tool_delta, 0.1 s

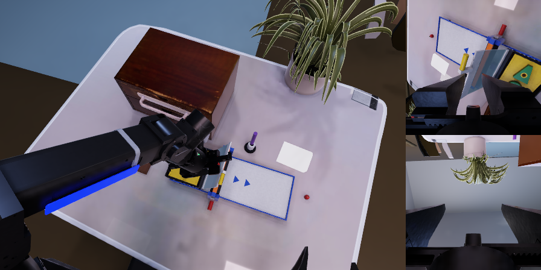R 236 495 -60, 29 18 94, -95 -4 30, 90. L 12 589 141, 45 89 -5, -89 45 -1, 29. Camera 803, -2 92 39, 100 2 0

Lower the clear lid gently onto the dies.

R500500500 L510485490497500530498
